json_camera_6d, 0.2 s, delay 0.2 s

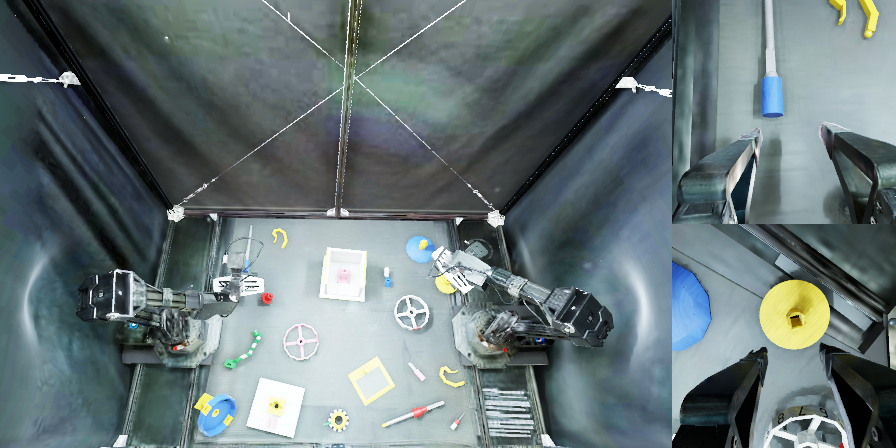R 365 172 1216, 17 32 93, 57 74 -36, 39. L -294 165 1225, 0 -26 97, 100 1 0, 45. Camera 1236, 3 -46 -89
{"right": {"position": [0.365, 0.172, 1.216], "rotation": [0.806, -0.590, 0.051, 0.567, 0.743, -0.355], "gripper": 0.039}, "left": {"position": [-0.294, 0.165, 1.225], "rotation": [0.007, -0.966, -0.260, 1.000, 0.006, 0.004], "gripper": 0.045}}

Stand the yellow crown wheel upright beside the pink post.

{"right": {"position": [0.373, 0.182, 1.237], "rotation": [0.736, -0.672, 0.079, 0.657, 0.682, -0.323], "gripper": 0.040}, "left": {"position": [-0.295, 0.165, 1.225], "rotation": [0.008, -0.966, -0.260, 1.000, 0.007, 0.003], "gripper": 0.045}}
